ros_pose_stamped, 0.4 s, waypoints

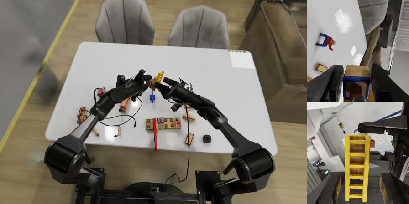R 379 8 312, 57 82 -5, -73 54 42, 47. L 405 76 278, 72 -53 -46, 37 -27 89, 31. Camera -101 13 960, 51 4 -86, 7 -100 0
right_pose: {position: {x: 0.3790, y: 0.0076, z: 0.3118}, orientation: {x: -0.191, y: 0.700, z: 0.442, w: 0.528}}
right_gripper: {position: 0.0466}
left_pose: {position: {x: 0.4046, y: 0.0764, z: 0.2776}, orientation: {x: 0.762, y: 0.384, z: 0.237, w: 0.464}}
left_gripper: {position: 0.0311}

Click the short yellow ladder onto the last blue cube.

right_pose: {position: {x: 0.3569, y: -0.0254, z: 0.3152}, orientation: {x: -0.194, y: 0.700, z: 0.442, w: 0.526}}
right_gripper: {position: 0.0480}
left_pose: {position: {x: 0.4187, y: 0.1238, z: 0.2242}, orientation: {x: 0.862, y: 0.231, z: 0.323, w: 0.316}}
left_gripper: {position: 0.0000}
